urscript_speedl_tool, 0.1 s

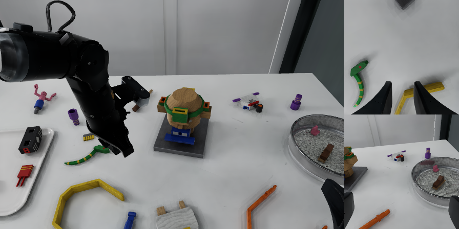R 270 298 179, -1 25 97, 99 13 -2, 100. L -126 366 340, 3 99 15, 62 10 -77, 23. Camera 470, -1 65 76, 100 1 0

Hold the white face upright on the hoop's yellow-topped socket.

speedl(in_tool([0.000, 0.000, 0.000, 0.00, 0.00, 0.00]), a=5) # right
rq_move(0) # right
speedl(in_tool([-0.121, -0.013, 0.052, -0.14, -0.18, 0.30]), a=5) # left
rq_move(197) # left
